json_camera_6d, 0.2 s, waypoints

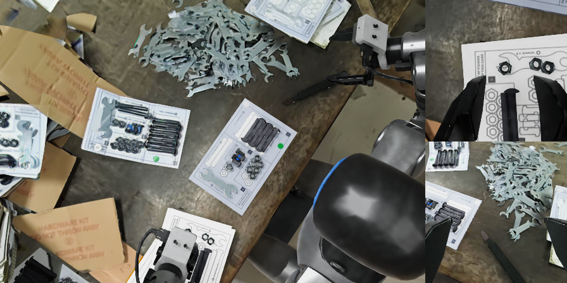R 234 -164 800, -81 -1 59, 19 -95 25, 82. L -60 212 863, 20 -35 92, 93 36 -6, 43. Camera 968, 0 -19 -98
{"right": {"position": [0.234, -0.164, 0.800], "rotation": [-0.554, -0.311, -0.772, 0.191, -0.950, 0.246], "gripper": 0.082}, "left": {"position": [-0.060, 0.212, 0.863], "rotation": [0.313, -0.863, -0.396, 0.929, 0.364, -0.059], "gripper": 0.043}}

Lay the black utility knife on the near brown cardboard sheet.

{"right": {"position": [0.234, -0.164, 0.800], "rotation": [-0.555, -0.310, -0.772, 0.191, -0.951, 0.245], "gripper": 0.082}, "left": {"position": [-0.040, 0.176, 0.847], "rotation": [0.331, -0.836, -0.437, 0.910, 0.405, -0.085], "gripper": 0.044}}
